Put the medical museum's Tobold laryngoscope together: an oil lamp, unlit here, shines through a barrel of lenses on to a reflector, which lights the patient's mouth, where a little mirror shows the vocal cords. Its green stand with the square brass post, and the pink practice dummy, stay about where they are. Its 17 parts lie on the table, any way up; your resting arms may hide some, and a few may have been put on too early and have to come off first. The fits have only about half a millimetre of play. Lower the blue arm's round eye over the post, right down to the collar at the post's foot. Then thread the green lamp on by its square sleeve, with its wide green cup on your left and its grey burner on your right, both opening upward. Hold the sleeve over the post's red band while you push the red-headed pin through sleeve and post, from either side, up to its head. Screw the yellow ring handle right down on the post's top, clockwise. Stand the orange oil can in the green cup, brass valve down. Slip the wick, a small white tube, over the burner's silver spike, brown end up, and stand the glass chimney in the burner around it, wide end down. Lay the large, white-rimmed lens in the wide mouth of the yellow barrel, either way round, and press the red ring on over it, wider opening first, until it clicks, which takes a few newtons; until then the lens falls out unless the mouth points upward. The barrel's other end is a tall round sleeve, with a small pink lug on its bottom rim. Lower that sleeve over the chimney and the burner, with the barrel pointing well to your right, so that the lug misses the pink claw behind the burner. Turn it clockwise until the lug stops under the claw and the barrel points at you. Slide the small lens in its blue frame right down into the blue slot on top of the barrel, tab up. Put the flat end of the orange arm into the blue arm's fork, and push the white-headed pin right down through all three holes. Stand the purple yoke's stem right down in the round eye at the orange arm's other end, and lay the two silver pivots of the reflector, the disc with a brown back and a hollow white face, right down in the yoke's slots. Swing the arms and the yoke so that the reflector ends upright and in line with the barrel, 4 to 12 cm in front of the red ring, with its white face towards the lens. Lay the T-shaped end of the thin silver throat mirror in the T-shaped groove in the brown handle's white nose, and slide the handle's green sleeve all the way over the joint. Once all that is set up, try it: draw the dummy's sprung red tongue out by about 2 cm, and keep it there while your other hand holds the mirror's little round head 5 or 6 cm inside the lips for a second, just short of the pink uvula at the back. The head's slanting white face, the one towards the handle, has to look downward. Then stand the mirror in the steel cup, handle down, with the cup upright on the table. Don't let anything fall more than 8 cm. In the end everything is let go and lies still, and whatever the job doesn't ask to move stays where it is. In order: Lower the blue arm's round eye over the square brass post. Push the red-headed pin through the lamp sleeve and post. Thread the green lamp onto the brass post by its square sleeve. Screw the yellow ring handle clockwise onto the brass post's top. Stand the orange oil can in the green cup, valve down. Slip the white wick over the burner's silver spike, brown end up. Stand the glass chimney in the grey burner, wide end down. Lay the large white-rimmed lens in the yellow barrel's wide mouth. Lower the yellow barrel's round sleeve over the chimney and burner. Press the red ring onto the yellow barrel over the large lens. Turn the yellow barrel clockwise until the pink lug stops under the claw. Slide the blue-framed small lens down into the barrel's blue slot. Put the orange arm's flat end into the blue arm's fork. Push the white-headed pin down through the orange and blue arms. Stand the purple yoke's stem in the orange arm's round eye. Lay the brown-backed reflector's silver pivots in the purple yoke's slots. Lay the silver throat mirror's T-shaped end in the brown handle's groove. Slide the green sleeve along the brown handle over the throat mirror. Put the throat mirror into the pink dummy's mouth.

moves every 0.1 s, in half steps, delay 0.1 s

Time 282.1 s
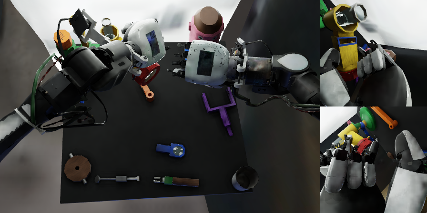C568 R519679342467593486594530484042 L483671353479596520577504564045

L498504498498500502507
L502504496498500500506
L498502498500500500505
L496502500500500500505
L488502491498502500500
